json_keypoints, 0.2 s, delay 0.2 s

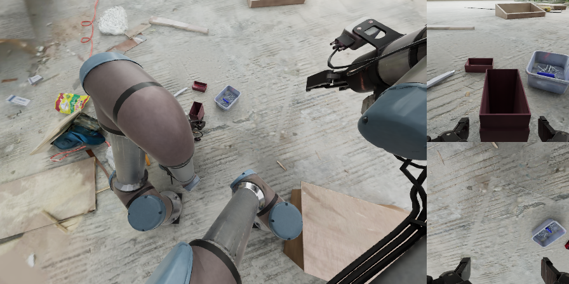R 378 -298 429, 49 -1 -87, -2 100 -2, 87. L 478 133 70, 81 -21 -55, -25 -97 0, 87. Camera 79 -3 754, 34 4 -94, 5 -100 -2
{"right": {"points": [318.6, -297.6, 533.4, 378.9, -351.9, 430.0, 377.1, -244.7, 428.2]}, "left": {"points": [380.8, 157.7, 136.3, 464.3, 80.8, 70.0, 491.0, 184.8, 70.0]}}

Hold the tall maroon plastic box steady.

{"left": {"points": [379.9, 157.6, 130.0, 463.4, 80.7, 63.7, 490.1, 184.8, 63.7]}}
